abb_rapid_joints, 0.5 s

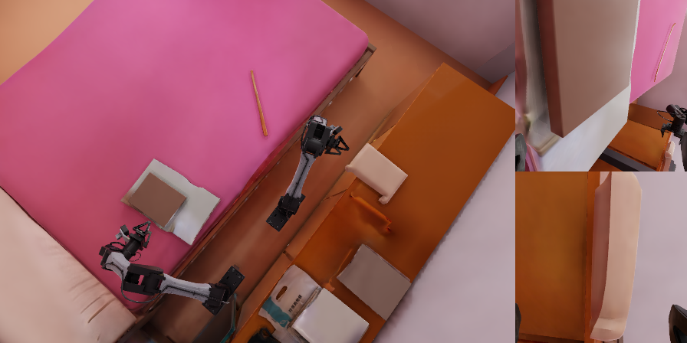R joints -73 159 101 -75 82 42, -49 -643 331, -98 -19 -11, -10 -3 99, 97. L joints 20 156 117 -68 56 19, 461 250 319, 13 -84 -53, 10 -53 85, 98. Camera 56 -87 1728, 12 -15 -98, -79 -62 0
T_ROB_R: MoveAbsJ [-73.0,158.8,100.8,-74.6,81.6,42.1], vmax, fine, tool0;
T_ROB_R: g_MoveTo 97.3;
T_ROB_L: MoveAbsJ [20.4,156.3,116.9,-67.5,56.2,19.4], vmax, fine, tool0;
T_ROB_L: g_MoveTo 98.2;

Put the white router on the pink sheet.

T_ROB_R: MoveAbsJ [-79.4,156.2,97.0,-65.5,82.5,34.2], vmax, fine, tool0;
T_ROB_R: g_MoveTo 98.2;
